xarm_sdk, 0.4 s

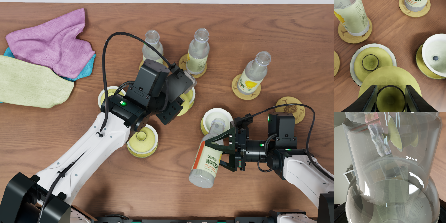R 203 -85 120, 10 97 -22, -34 -17 -92, 61. L 331 6 162, 42 -52 -74, -77 -63 1, 27. Camera 23 45 913, 34 -2 -94, 0 -100 2
right.set_servo_cartesian([203.1, -84.6, 120.4, -103.2, 18.4, -9.9])
right.set_gripper_position(573)
left.set_servo_cartesian([331.3, 6.4, 161.9, 179.3, -42.0, -50.3])
left.set_gripper_position(255)

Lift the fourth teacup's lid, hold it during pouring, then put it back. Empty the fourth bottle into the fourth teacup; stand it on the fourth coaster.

right.set_servo_cartesian([194.1, -91.5, 101.6, -101.6, -5.9, -3.0])
right.set_gripper_position(457)
left.set_servo_cartesian([331.1, 6.2, 161.9, 179.3, -41.9, -50.3])
left.set_gripper_position(143)
